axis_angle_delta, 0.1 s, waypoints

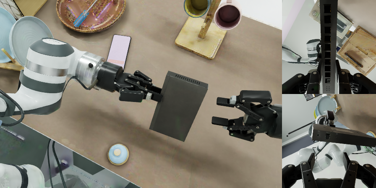R 399 -81 244, -23 96 -15, -37 -22 -90, 61. L 394 65 201, 10 -100 -2, 82 9 -57, 26. Camera 155 -4 760, 36 18 -92, 45 -89 0

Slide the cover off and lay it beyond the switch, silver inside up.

right position: -2.0 1.8 2.5; rotation: 0.43 -0.84 -0.33 18.1; gripper: 6.0
left position: 0.4 2.0 6.6; rotation: -0.08 1.00 -0.03 31.1; gripper: 0.0
